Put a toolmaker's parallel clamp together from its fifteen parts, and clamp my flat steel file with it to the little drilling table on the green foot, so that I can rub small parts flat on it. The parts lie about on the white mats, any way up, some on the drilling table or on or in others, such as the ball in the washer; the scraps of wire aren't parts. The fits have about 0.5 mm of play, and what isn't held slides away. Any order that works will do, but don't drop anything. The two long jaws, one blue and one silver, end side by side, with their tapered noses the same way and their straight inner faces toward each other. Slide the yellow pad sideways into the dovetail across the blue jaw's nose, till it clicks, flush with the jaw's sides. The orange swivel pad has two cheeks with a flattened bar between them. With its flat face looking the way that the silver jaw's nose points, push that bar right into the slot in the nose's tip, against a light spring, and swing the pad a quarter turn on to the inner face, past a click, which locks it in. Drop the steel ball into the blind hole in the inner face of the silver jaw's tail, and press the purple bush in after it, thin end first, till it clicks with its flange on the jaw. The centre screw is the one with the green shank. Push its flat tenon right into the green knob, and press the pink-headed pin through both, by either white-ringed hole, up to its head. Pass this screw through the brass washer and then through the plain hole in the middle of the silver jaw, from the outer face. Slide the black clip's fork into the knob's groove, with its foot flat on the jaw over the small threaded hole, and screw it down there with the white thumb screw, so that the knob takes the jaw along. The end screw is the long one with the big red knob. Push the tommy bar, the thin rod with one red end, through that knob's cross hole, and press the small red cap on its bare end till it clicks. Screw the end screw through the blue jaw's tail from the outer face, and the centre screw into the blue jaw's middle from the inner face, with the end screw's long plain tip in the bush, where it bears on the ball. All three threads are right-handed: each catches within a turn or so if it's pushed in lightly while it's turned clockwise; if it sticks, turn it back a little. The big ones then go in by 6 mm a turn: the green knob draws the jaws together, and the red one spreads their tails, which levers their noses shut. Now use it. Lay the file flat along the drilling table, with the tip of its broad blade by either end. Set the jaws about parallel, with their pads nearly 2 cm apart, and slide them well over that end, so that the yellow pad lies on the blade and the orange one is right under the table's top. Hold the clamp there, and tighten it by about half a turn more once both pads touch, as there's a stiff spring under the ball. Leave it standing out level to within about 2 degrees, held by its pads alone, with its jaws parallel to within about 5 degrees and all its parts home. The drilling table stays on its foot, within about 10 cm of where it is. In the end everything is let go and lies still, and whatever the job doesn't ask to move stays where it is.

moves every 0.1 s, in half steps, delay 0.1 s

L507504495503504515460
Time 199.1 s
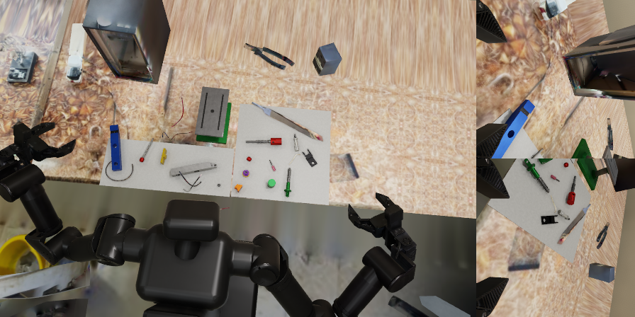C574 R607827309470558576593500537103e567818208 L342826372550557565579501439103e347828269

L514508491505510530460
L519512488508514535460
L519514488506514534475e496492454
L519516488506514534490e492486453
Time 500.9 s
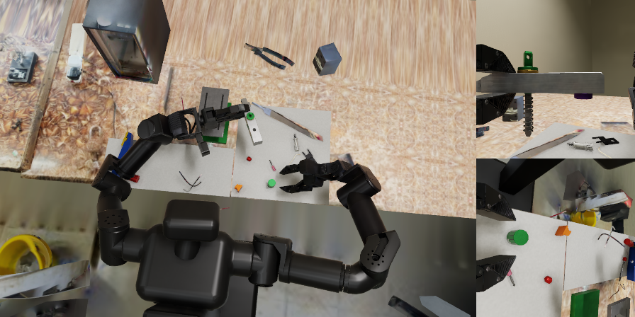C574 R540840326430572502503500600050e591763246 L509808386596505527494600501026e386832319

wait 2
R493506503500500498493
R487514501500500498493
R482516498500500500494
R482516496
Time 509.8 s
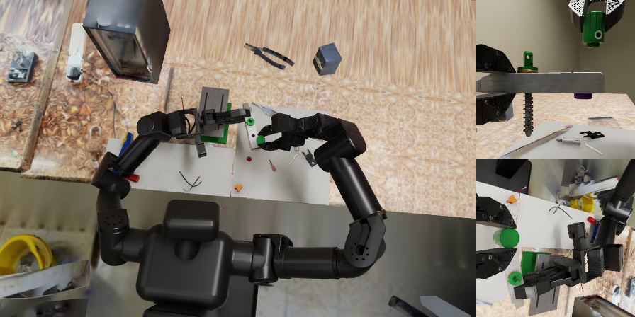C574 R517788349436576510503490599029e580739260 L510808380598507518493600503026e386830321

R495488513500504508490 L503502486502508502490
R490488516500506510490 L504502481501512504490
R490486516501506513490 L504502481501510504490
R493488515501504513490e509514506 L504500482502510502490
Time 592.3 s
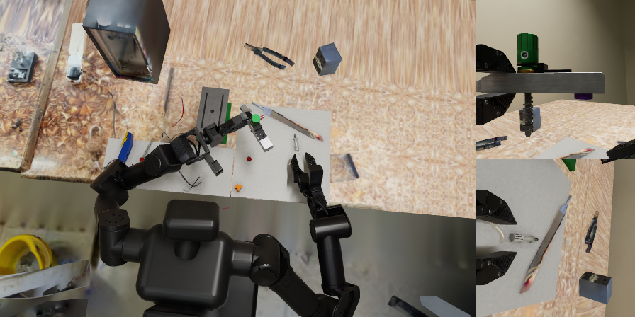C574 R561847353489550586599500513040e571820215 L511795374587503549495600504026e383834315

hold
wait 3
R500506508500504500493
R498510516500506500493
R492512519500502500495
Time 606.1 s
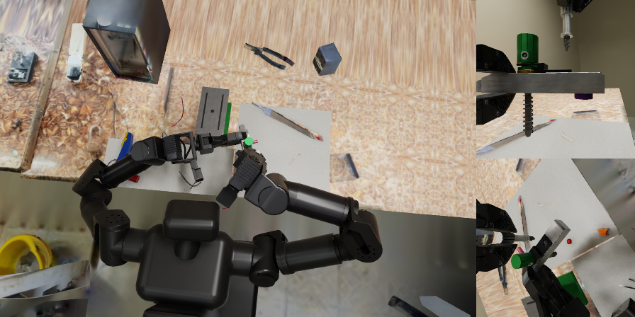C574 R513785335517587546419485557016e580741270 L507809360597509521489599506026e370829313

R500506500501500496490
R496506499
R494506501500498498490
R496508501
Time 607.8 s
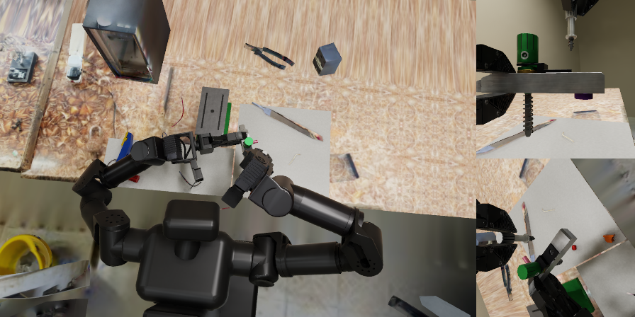C574 R520784335520586546421486560016e581740261 L507809360597509521489599506026e370829313

R525488500502506502490
R527490498502506502490
R529488498502506502490e508508475
R529488498502506502490e506506473
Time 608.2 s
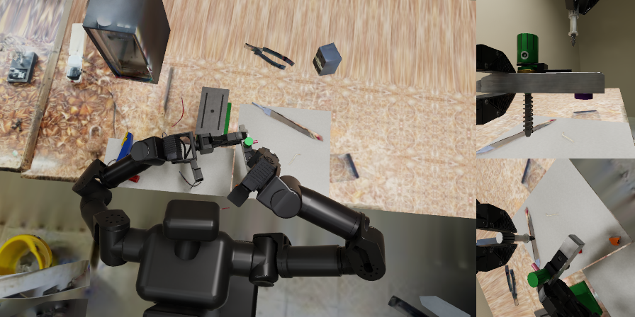C574 R525782334520586546423485562016e583742259 L507809360597509521489599506026e370829313

R529486498503508503490
R529488498503508503490
R529488498502506502490
R525490498502504502490
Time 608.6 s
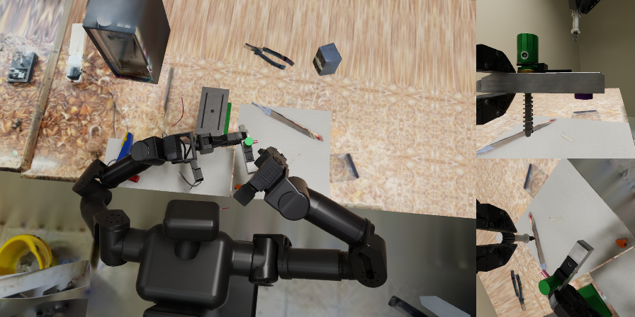C574 R531779334521586547426483565016e585744255 L507809360597509521489599506026e370829313

R525490498501506504490e505508479
R527490498501506504490e504506474
R529488498503506503490
R530488497503506503490
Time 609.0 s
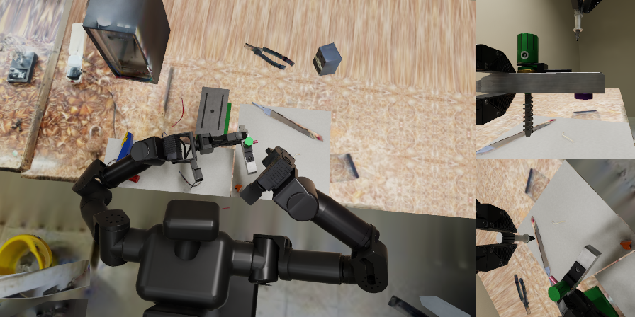C574 R536777334521586547429481568016e586747251 L507809360597509521489599506026e370829313

R530490497501506504490
R530490497501508504490
R530490497501508504490e504512482
R523490497501506504490e503508480
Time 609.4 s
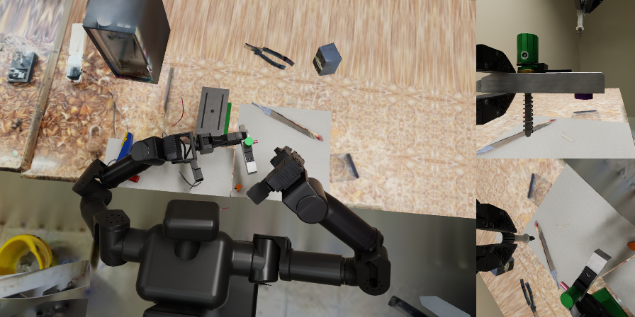C574 R541775333522586547433479571016e588751250 L507809360597509521489599506026e370829313

R525488498503504505490
R528490496503504505490
R528492496503506507490
R528492496503506507490
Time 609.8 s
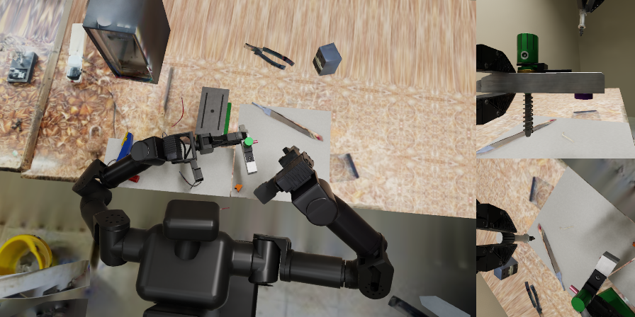C574 R547773332521586547436476572016e589754247 L507809360597509521489599506026e370829313

R528490496503506507490e505516487
R528490496501506506490e504514484
R530488495503506507490
R526492496503506505490
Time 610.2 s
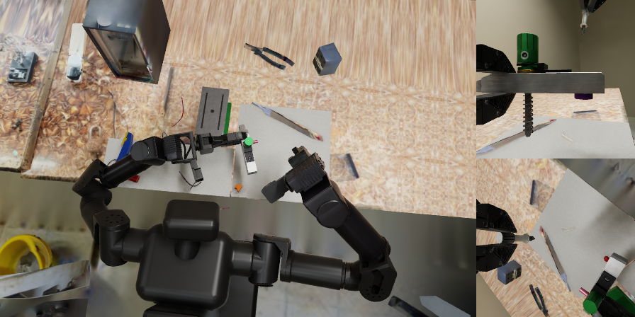C574 R552771331520586547440472575016e590758245 L507809360597509521489599506026e370829313

R524494495503504507490
R526492494502504509490
R528490494502506511490
R528490494502506511490
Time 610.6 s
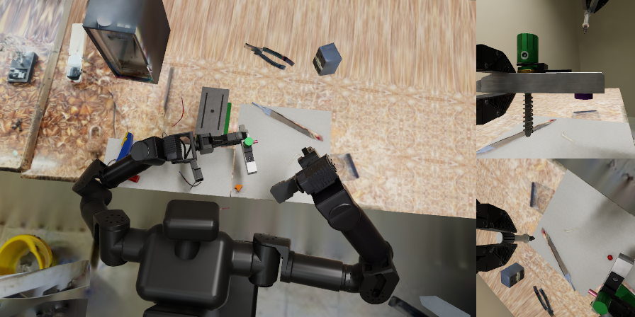C574 R557770330517586548443469576016e591761243 L507809360597509521489599506026e370829313

R528490494502504509490
R528488494504504509490
R528488494504506511490
R517492498503504507490
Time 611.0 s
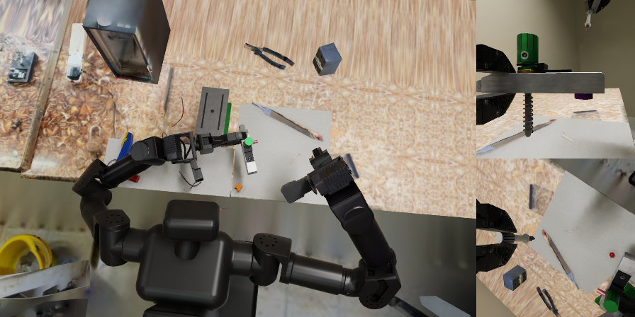C574 R563768329513587548448464578016e591763240 L507809360597509521489599506026e370829313

R515492499502500517490e497502477
R521492499503496530490e491498457
R525492498503500521490
R502496500502498511490
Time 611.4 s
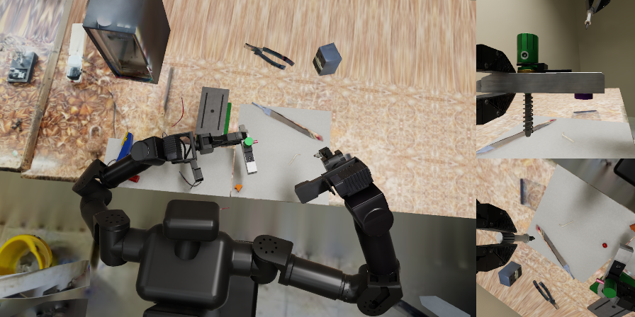C574 R566767329500587550453456576016e590764235 L507809360597509521489599506026e370829313

R476500505502492509490e493482486
R469502509502488511490e489476483
R478504505498492508490
R476504507498492508490
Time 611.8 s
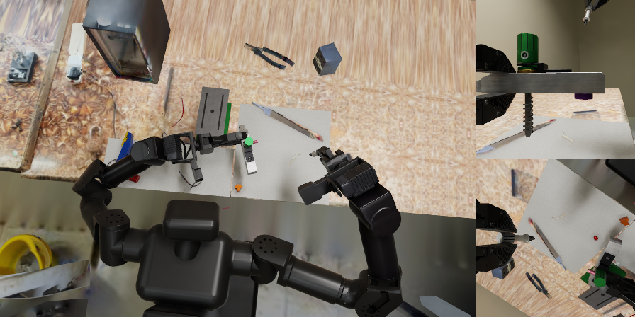C574 R562766330491586551452452573016e589761232 L507809360597509521489599506026e370829313

R472502506499490506490e493480496
R470504505500490502490e488470489
R476506505498494498490
R472508504498492500490
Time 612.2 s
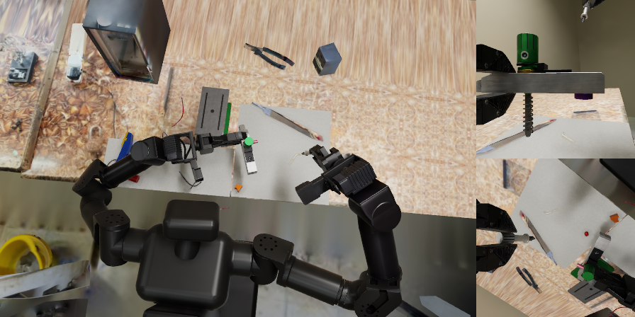C574 R557766331486585550449450570016e588758232 L507809360597509521489599506026e370829313

R469506503498490500490
R466506505498490500490e490474498
R466506505500490500490e485468493
R479508501498494500490
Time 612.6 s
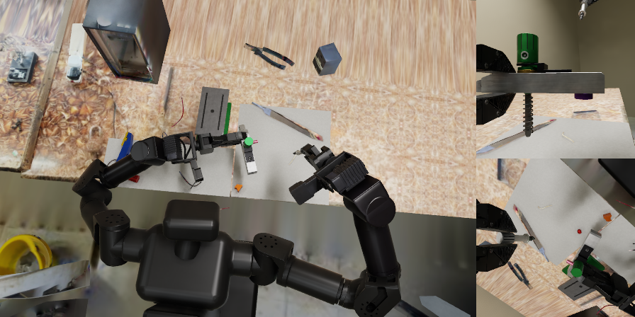C574 R550767332482585549445450567016e587755233 L507809360597509521489599506026e370829313

R477508501497494497490
R471506502499494496490
R469508501499492496490
R469508501499492496490
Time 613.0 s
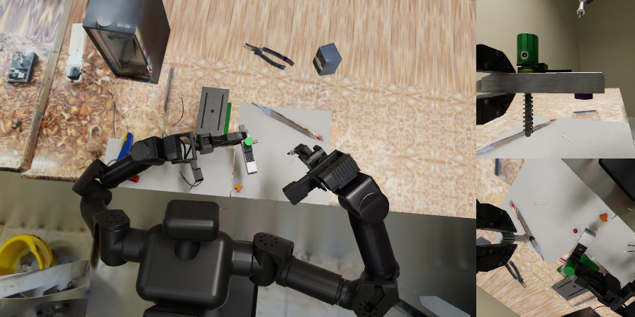C574 R545768332482586548441451564016e585752233 L507809360597509521489599506026e370829313

R469508501497492493490e489474504
R471508502497492493490e487472503
R471510502499492496490
R475510500499494496490
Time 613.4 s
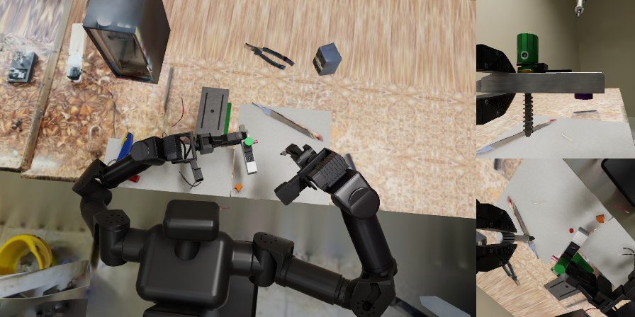C574 R539769333482587547436454561016e584747234 L507809360597509521489599506026e370829313

R473510500497494493490
R471510500498494491490
R471512500498494491490
R471514500498494491490
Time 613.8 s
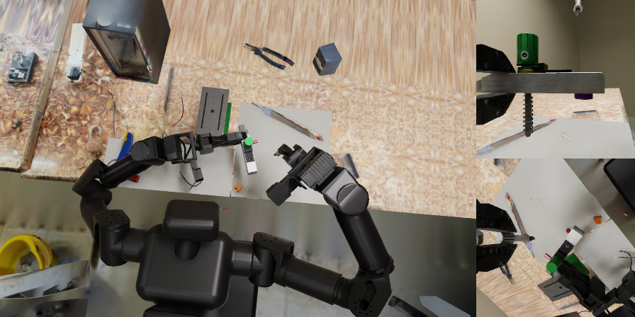C574 R534770333484588546431457559016e582743234 L507809360597509521489599506026e370829313

R471514500498494491490
R471512500498494491490
R471512500500494492490
R479510501499496494490
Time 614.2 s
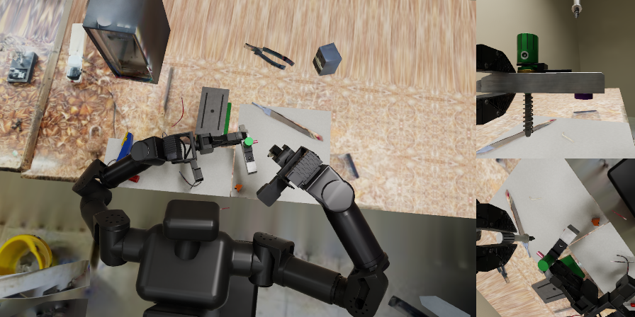C574 R528772333488589545427461556016e578738235 L507809360597509521489599506026e370829313

R481512502498498489490
R477514501499498487490
R473518500499496485490e481474510
R473518500499496487490e481476512
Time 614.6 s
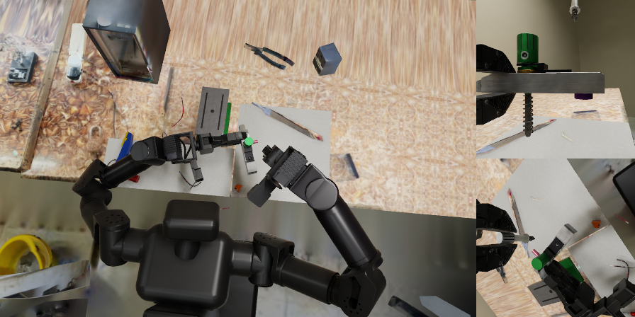C574 R524774333493589545423467555016e575733236 L507809360597509521489599506026e370829313

R473518500499496487490
R477514501499498487490
R479516501499500485490
R479518503499500485490
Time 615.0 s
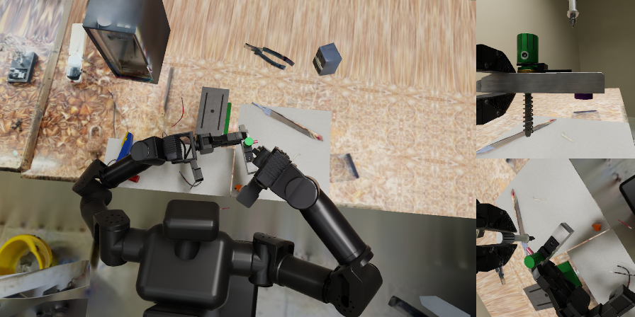C574 R519776334500589545420474554016e570727238 L507809360597509521489599506026e370829313

R479518501499500485490
R483518502501500486490
R485516503501500486490
R487514501498500489490
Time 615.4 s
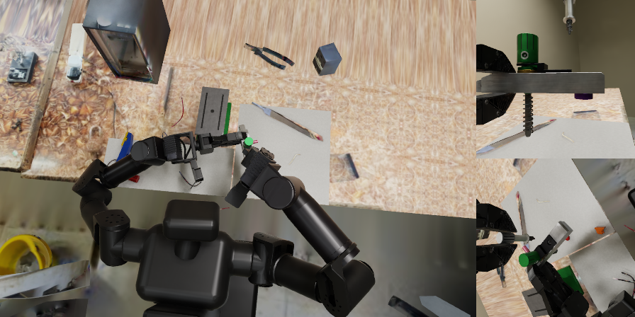C574 R516779334509589545418481554016e563721239 L507809360597509521489599506026e370829313

R490514500499500494490
R492516500499500496490
R494516501
R496514501499500496490
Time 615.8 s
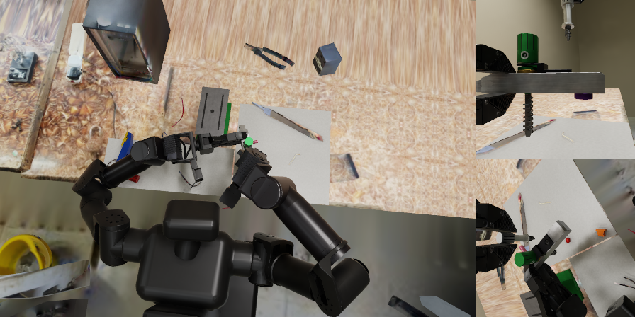C574 R514782335513588545417485554016e559718240 L507809360597509521489599506026e370829313

R496512501
R494512501
R496512499500500498490
R496512499
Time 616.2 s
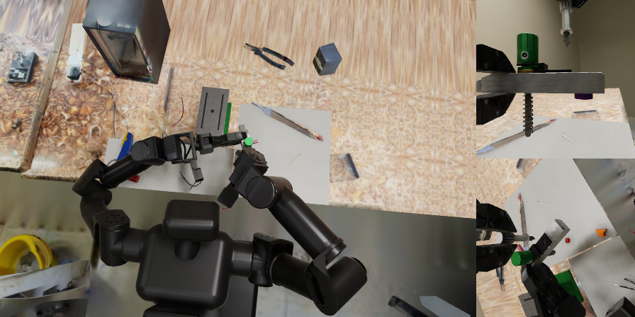C574 R513784335515588545417486554016e557717240 L507809360597509521489599506026e370829313

R496510499501500496490
R496510501
R496510499e499498512
R496510499498500498490e501498513
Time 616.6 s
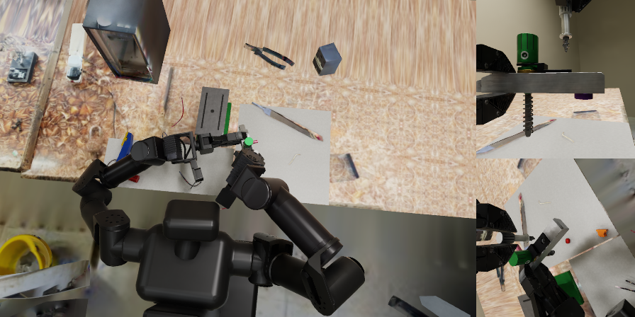C574 R512785335517587546417487554016e555716241 L507809360597509521489599506026e370829313

R496510499
R498510500498500498490
R498510500
R496510501498500498490
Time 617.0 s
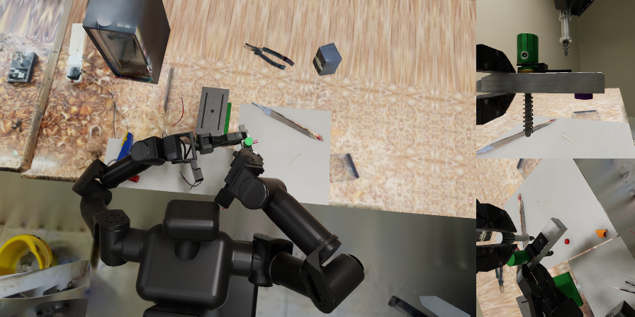C574 R512787336518587546417488555016e555716242 L507809360597509521489599506026e370829313

R498508500
R498506500
hold
hold
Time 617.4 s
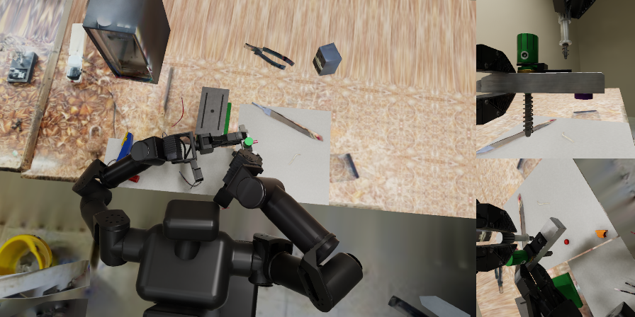C574 R511788336519587545417489555016e554715242 L507809360597509521489599506026e370829313

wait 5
R500502500502500498490
R498506502
R498506502504500499490
R498506502
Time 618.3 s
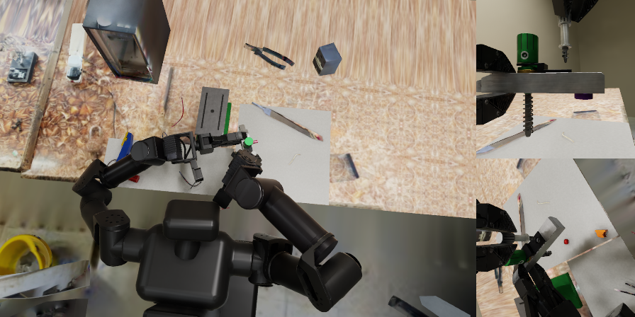C574 R511789336519587546417489555016e553715242 L507809360597509521489599506026e370829313

R498504502504500499490
R500504502
R500506500
R500504500
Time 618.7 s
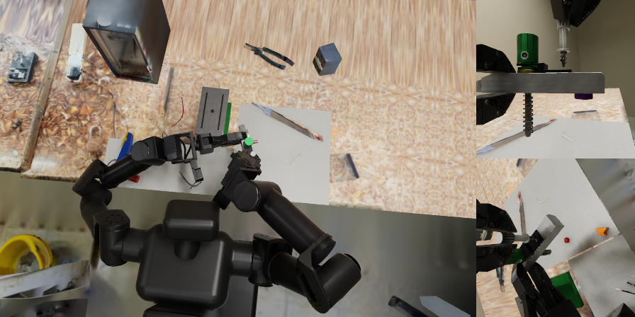C574 R510790336519586548417488554016e553714242 L507809360597509521489599506026e370829313

hold
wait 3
R502498500
R502498500498500500490
R502502500
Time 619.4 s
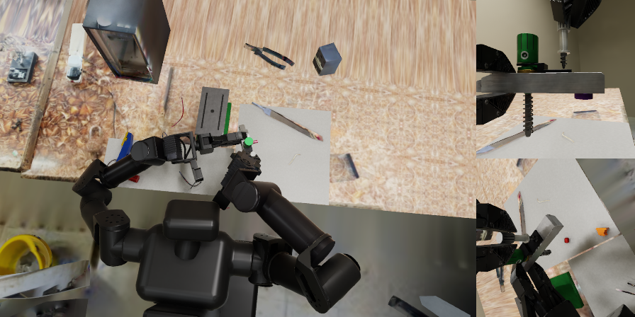C574 R510791336519586548417488554016e553714242 L507809360597509521489599506026e370829313

R502504502
R502504502
R502506500
R502506500
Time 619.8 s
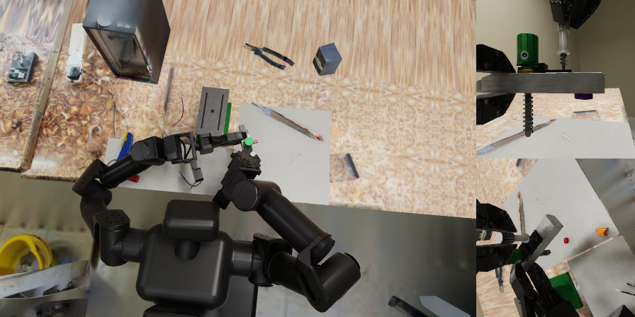C574 R510791336519586548417488554016e552714243 L507809360597509521489599506026e370829313

R502506500
R502506500
R502506500
R502508500
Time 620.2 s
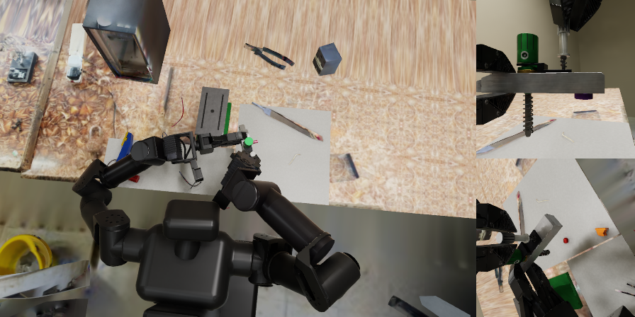C574 R510792336519586548417488554016e552714243 L507809360597509521489599506026e370829313

R502508500
R500510500
R500510500
R500510500
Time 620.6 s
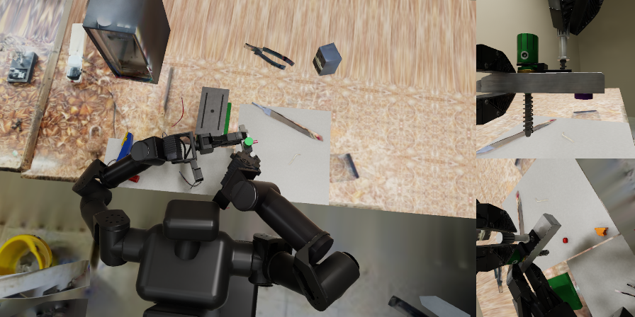C574 R510793336519586548417488554016e552714243 L507809360597509521489599506026e370829313

R500508500
R500508500
R500508500
R500508500
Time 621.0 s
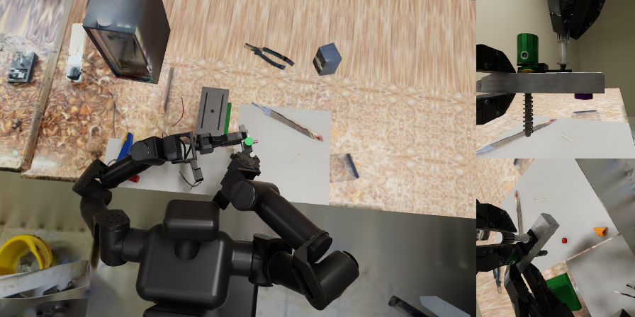C574 R510794337519586548417488554016e551713244 L507809360597509521489599506026e370829313

R500508500
R500506500
hold
hold
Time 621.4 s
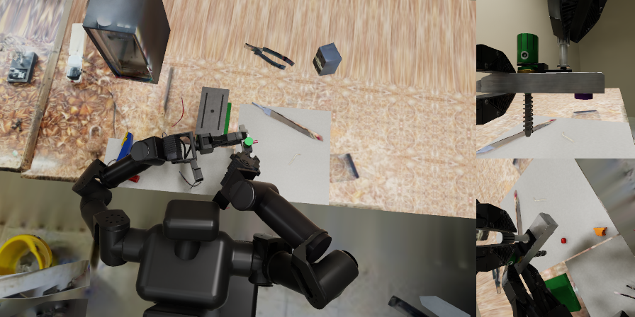C574 R510795337519586548417488555016e551713244 L507809360597510521489599506026e370829313

hold
R500502498500500500517
R500502498500500500517
R500500498500500500515
R500498500500500500506
hold
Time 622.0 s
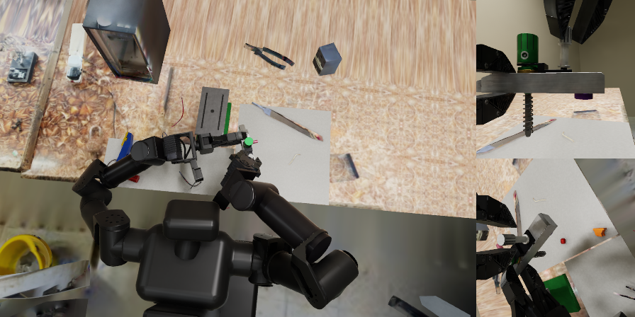C574 R510796336519586547417489554031e551713244 L507809360597510521489599506026e370829313

hold
hold
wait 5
R502500502497484497500
R502502502493470494500
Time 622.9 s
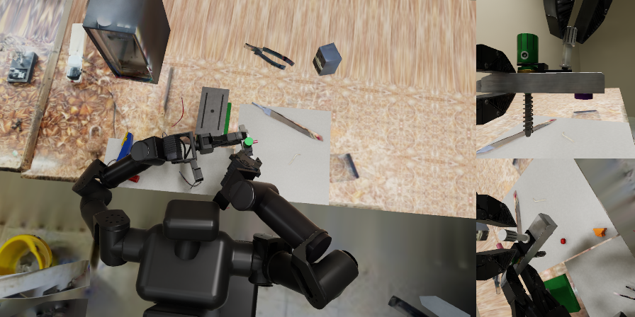C574 R510796336519586548415490552032e552714244 L507809360597510521489599506026e370829313

R502506500488466497500
R500504500488466497500
R502504500489466495500
R502504500489466495500
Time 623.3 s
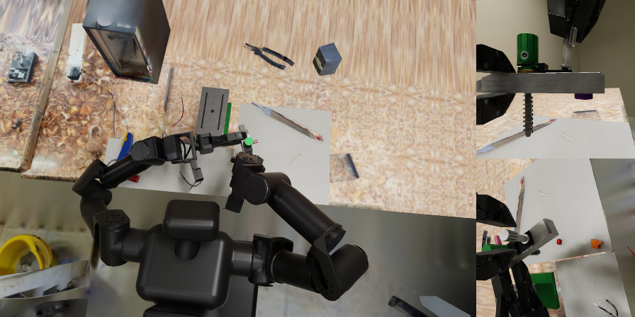C574 R510796336511588546405497530032e560718248 L507809360597510521489599506026e370829313

R500504502489466495500e536526539
R500504502491464496500e531524542
R498506502491464496500
R498504502489464495500
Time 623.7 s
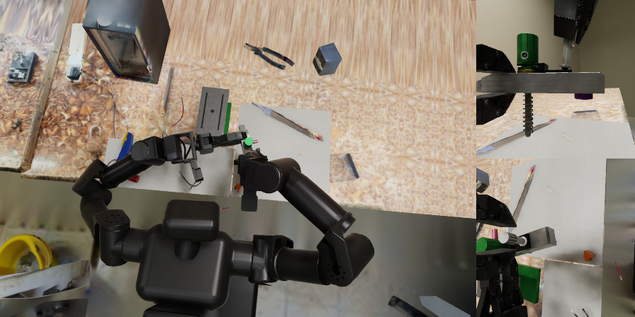C574 R511796336504591542400503504032e565722255 L507809360597510521489599506026e370829313

R498502502489464495500
R499504504491466496500
R498504502491466496500
R498504500489464495500
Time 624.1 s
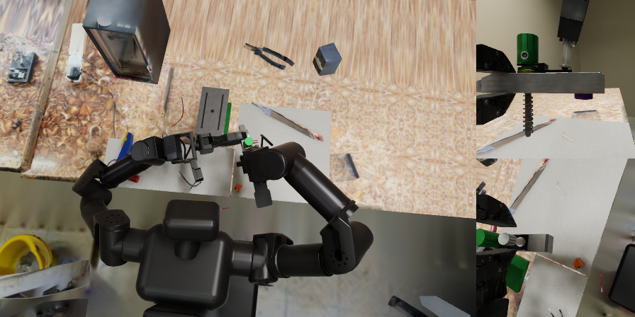C574 R511797336499593535403507477032e566724263 L507809360597510521489599506026e370829313

R498504502489464495500
R498504502489464495500
R496504501489464495500
R496504501489464495500
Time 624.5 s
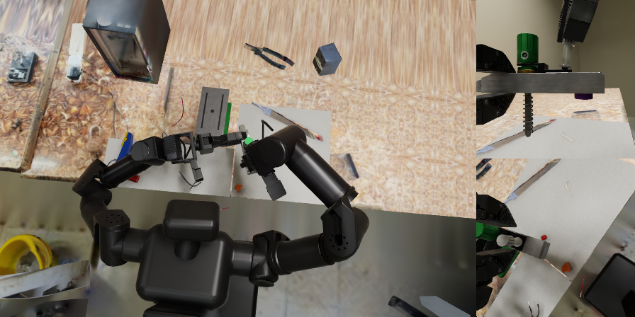C574 R512797336494596528413509452032e566726272 L507809360597510521489599506026e370829313

R496504501493480496500
R494504501
R496502499e505508507
Re507508506
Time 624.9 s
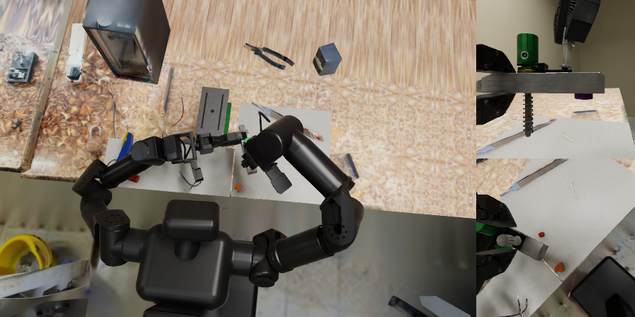C574 R511797336494597523419509442032e565728278 L507809360597510521489599506026e370829313

hold
hold
hold
R498502500499500504500
R496500499499498504500
